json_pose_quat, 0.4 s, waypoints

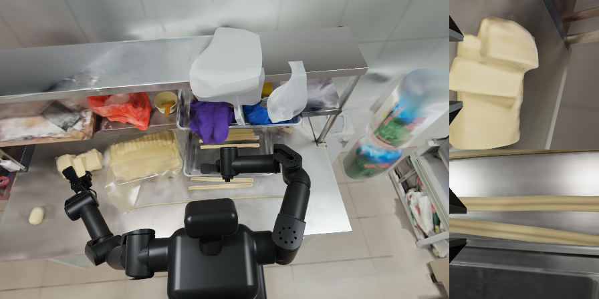R 436 -74 79, 14 0 -99, 99 -1 14, 27. L 496 701 73, 72 44 -53, 52 -85 0, 63. Camera -159 -40 1373, 51 -2 -86, -6 -100 -1
{"right": {"position": [0.436, -0.074, 0.079], "rotation": [0.050, 0.710, 0.700, 0.050], "gripper": 0.027}, "left": {"position": [0.496, 0.701, 0.073], "rotation": [0.133, -0.843, -0.236, -0.465], "gripper": 0.063}}

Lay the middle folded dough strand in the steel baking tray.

{"right": {"position": [0.419, -0.062, 0.068], "rotation": [-0.001, 0.707, 0.707, -0.004]}, "left": {"rotation": [0.133, -0.843, -0.237, -0.465]}}
